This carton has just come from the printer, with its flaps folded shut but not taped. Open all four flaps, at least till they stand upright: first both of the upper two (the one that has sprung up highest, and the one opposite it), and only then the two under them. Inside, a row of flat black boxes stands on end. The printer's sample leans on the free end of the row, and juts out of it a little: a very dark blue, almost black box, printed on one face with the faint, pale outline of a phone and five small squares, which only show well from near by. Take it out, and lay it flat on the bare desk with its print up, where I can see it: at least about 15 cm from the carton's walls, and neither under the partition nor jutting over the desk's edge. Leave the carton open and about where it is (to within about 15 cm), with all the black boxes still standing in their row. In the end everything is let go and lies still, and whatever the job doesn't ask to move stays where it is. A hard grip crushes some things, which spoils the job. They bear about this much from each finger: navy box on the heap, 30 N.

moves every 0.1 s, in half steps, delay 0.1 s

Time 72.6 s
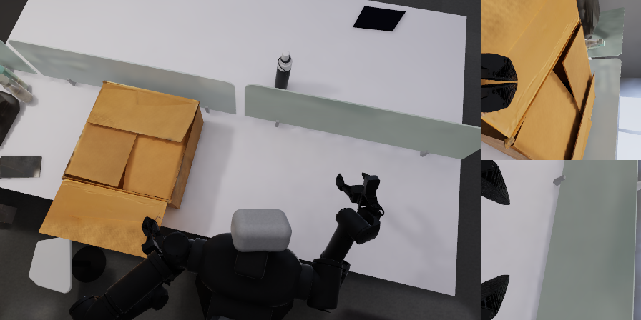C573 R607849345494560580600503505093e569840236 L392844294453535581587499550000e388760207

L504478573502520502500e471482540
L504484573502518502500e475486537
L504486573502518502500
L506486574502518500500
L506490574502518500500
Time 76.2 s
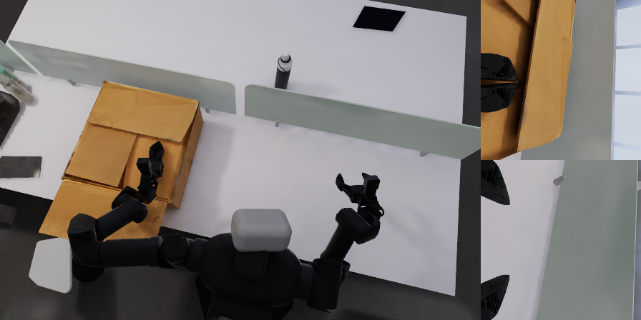C573 R607849345494560580600503505093e569840236 L398848378502533594600499498000e368771260

L507502549502500500500
L507486549
L512470551504502501500
L512442553
L514430550
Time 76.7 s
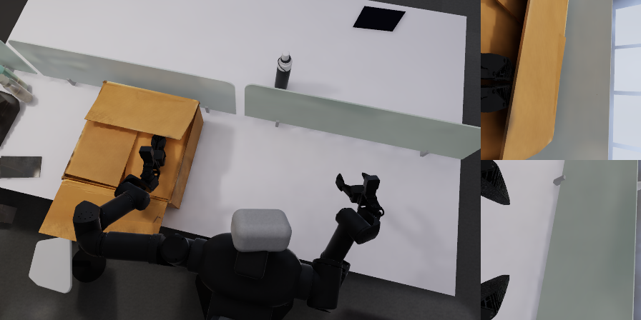C573 R607849345494560580600503505093e569840236 L399847390502533594600500498000e369773269

L517406558502500498500
L521396565500500498500
L525390577500500500500
L526396583500500500500
L525416579502502500500
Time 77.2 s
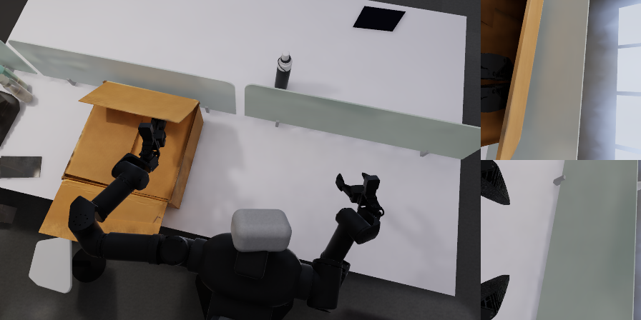C573 R607849345494560580600503505093e569840236 L403829403501536593600500499000e369771271

L522438571502502500500
L519456566498500500500
L515468544
L515474546
L516482560498500500500
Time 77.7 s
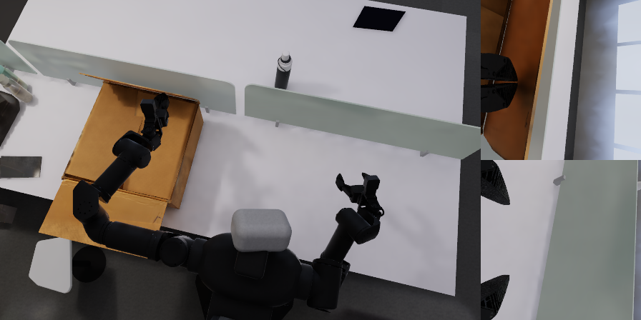C573 R607849345494560580600503505093e569840236 L408815421501538593600499499000e373769285

L521476569
L515480548
L515488548498502500500
L518496562e538474560
L522490573498500500500e548472568
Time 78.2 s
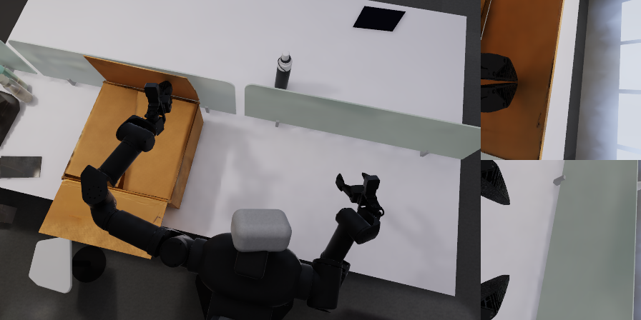C573 R607849345494560580600503505093e569840236 L412813435502540592600499498000e379766296

L513496546
L496504491498494500500
L486514446497488496500
L486516438499488496500
L488514437501490496500
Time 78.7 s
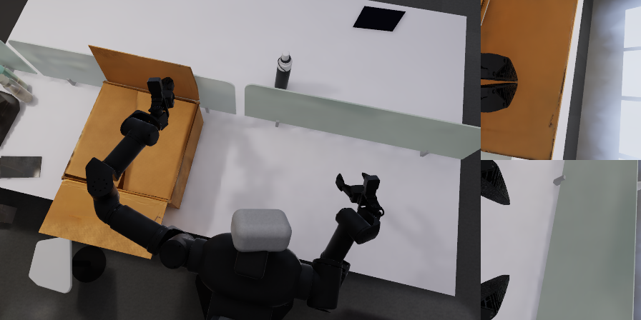C573 R607849345494560580600503505093e569840236 L411813436497542591600498504000e381764300

L487516431499488496500
L484518428497488496500
L495512452500494498500
L491512453500492498500
L486514439499488496500
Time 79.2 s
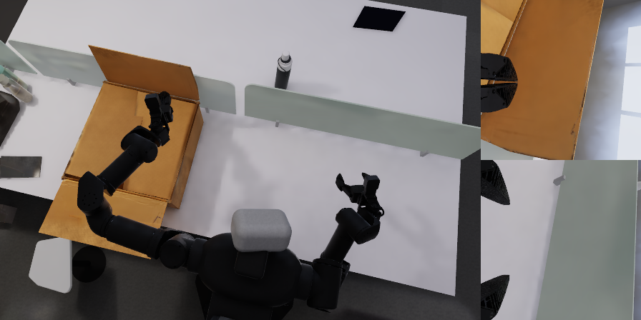C573 R607849345494560580600503505093e569840236 L408816421489542590599496514000e375768289

L484520430499488496500
L491514451500494498500
L491516451498492498500
L484514440500488498500
L484520430499488496500
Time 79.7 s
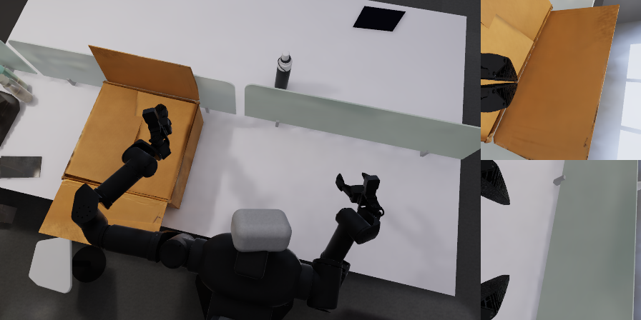C573 R607849345494560580600503505093e569840236 L404819407481542589597494524000e371771279

L491516451499492496500
L489516453499492496500
L482516440499488496500
L479524431497486496500
L489518453498490498500e497522462
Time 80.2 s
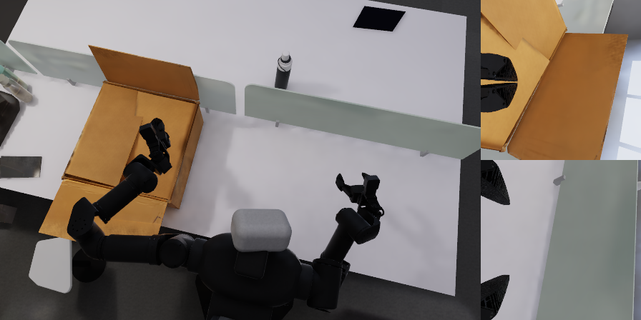C573 R607849345494560580600503505093e569840236 L399823392473543586594491534000e369773268

L487518454500490498500e499524462
L481518445501488496500
L475526434499484494500
L483520454497490496500
L485522456497490496500
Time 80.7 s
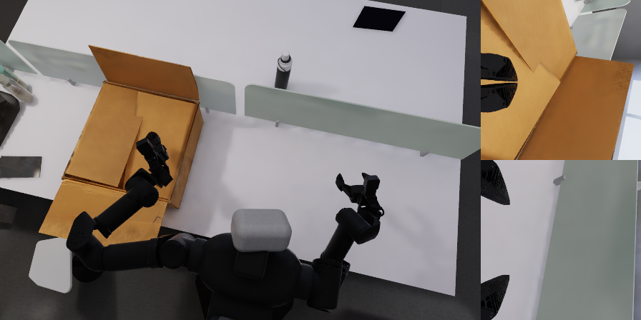C573 R607849345494560580600503505093e569840236 L394827379464545582589489545000e369778257

L477522445499484496500
L473530434499482496500
L483522454499490496500
L481526455497490496500e507514464
L474526448499484496500
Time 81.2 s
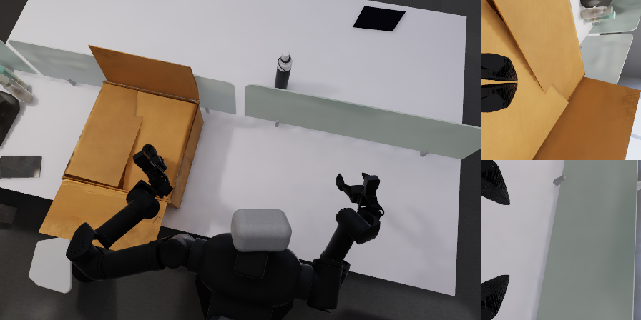C573 R607849345494560580600503505093e569840236 L389832367457546578583487554000e370779249

L470532439499480494500
L482522459499488496500
L482524457499488496500
L474526448499484496500
L470532441497484494500
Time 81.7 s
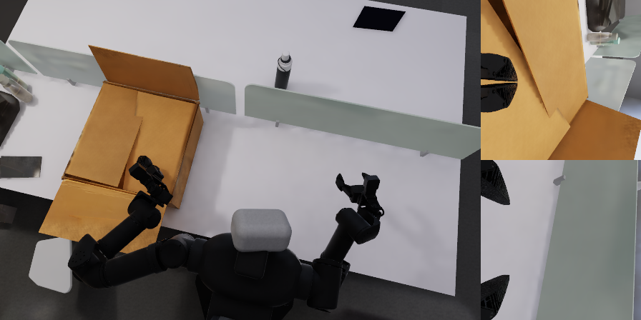C573 R607849345494560580600503505093e569840236 L382838354447547571574484566000e372782240

L480522457499488496500e515516461
L483518465500490498500e516518466
L486516468499490496500
L486514470499490496500
L489510476500492498500
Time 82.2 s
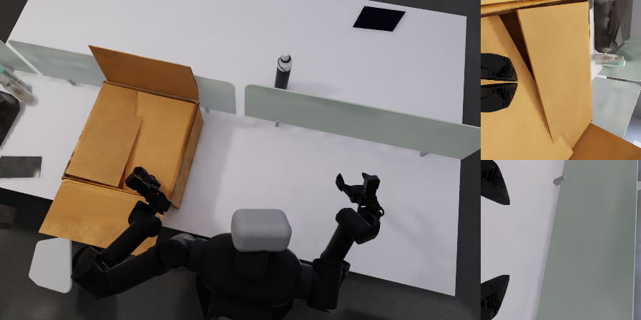C573 R607849345494560580600503505093e569840236 L376843345442549565567483573000e375785232

L492510479
L493508483500496500500
L493508485500496498500
L493508487500496498500
L493506487500496500500e511512484
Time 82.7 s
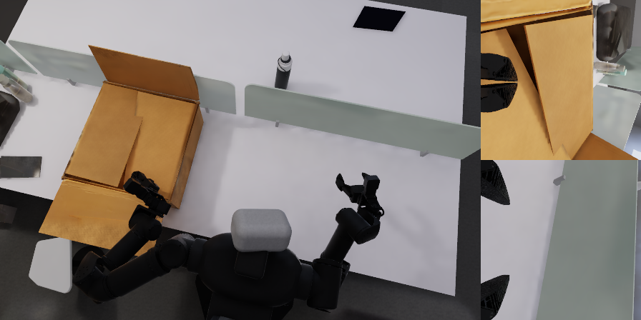C573 R607849345494560580600503505093e569840236 L374845340439550562562482576000e376785229

L493506487500496500500e511512484
L496504491
L497502496
hold
hold
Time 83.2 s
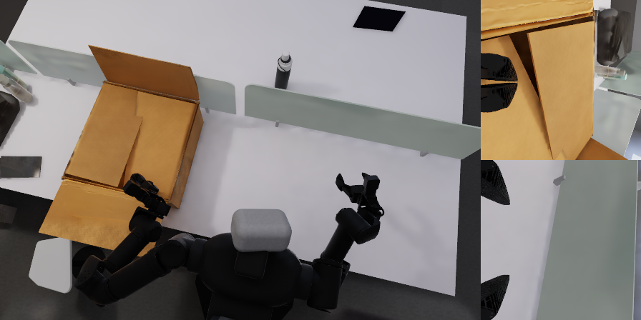C573 R607849345494560580600503505093e569840236 L373846338438550560561482577000e378787227

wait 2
L485512515
L467524531
L460526538
L461526540
L461518540
L460510538
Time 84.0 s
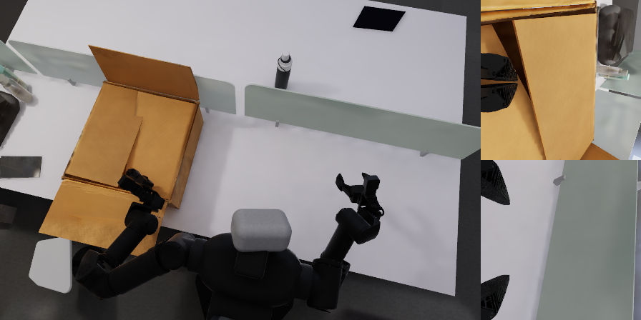C573 R607849345494560580600503505093e569840236 L365852345438551560561482577000e376789232

L461502540502498502500
L461500540e498514523
L460484536503502506500
L461466528504502509500
L466442515503502514500
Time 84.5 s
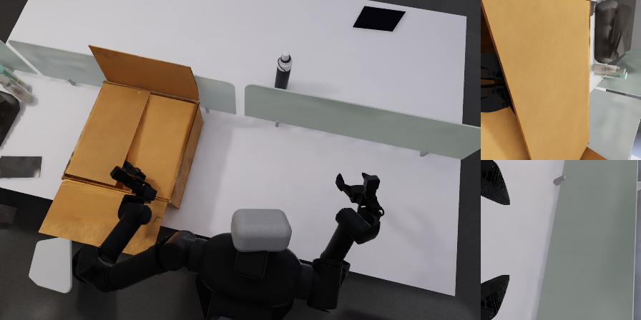C573 R607849345494560580600503505093e569840236 L356853354438549561561482577000e375791237

L472426503501504518500
L471412499504506520500
L467412498504506520500
L450406504506504521500
L437402510507504525500e504488479
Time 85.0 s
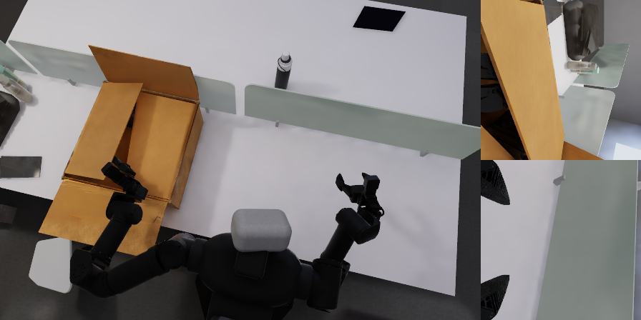C573 R607849345494560580600503505093e569840236 L348835355434538564566490574000e374784233

L423406513507502525500e505492485
L415412514506502521500
L419434513505502513500
L427454510503500506500
L430464509501500504500
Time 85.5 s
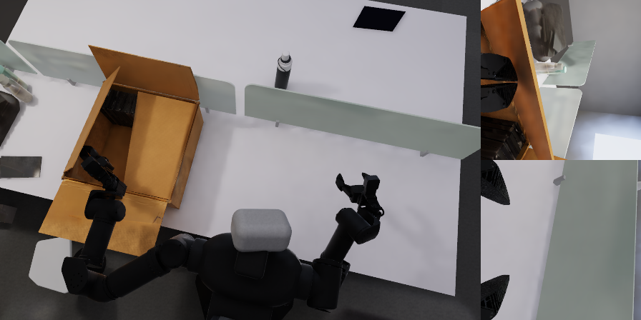C573 R607849345494560580600503505093e569840236 L330814359431523569571498571000e374781230

L452474507
L451480507e497504507
L441484511498502500500e496506513
L427476512500502500500
L449482508
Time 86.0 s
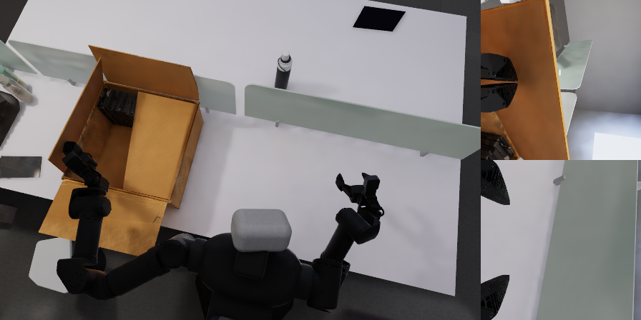C573 R607849345494560580600503505093e569840236 L316809362432522570572500570000e374780232

L449492508500500498500
L439500514497504496500
L423498513495502497500
L448498506
L451506507495504497500
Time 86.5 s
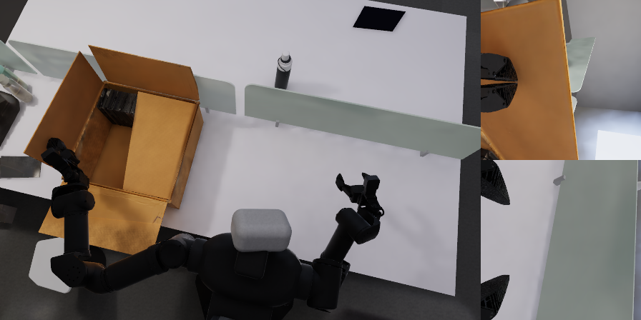C573 R607849345494560580600503505093e569840236 L301808365435525572574499567000e371778238

L442516515493510495500
L452508507495504497500e495502527
L508516498493512497500e501506496
L555524500491526496500
L546522495493522497500
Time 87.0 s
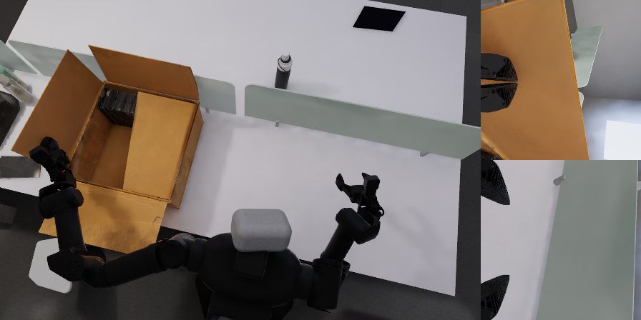C573 R607849345494560580600503505093e569840236 L295811367444532577581500559000e370777242

L546520495493522497500
L560526497491528496500
L546520495491522498500
L546522495491522498500
L560528497491530496500
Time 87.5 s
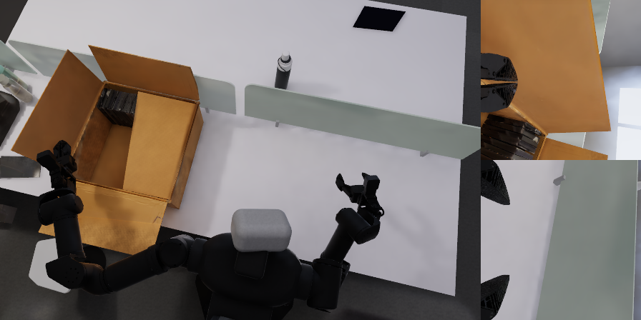C573 R607849345494560580600503505093e569840236 L308817366463539585592501540000e371775237

L544524496491522498500
L539526492492522500500e501502496
L558534495489534498500e500502500
L536524495493520497500
L527524495492520500500
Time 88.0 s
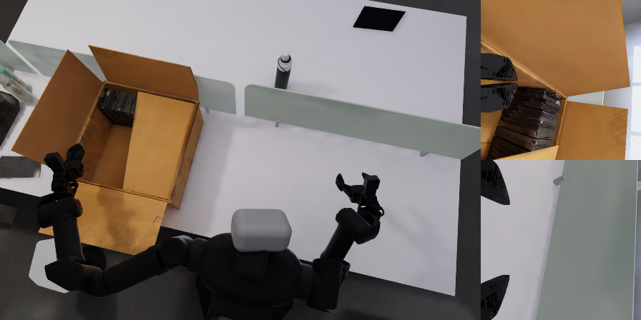C573 R607849345494560580600503505093e569840236 L321824365486546588599500515000e371774236

L546536493490532500500
L545544491488536500500
L542546488488536500500
L521528494492520502500
L517526495492516502500
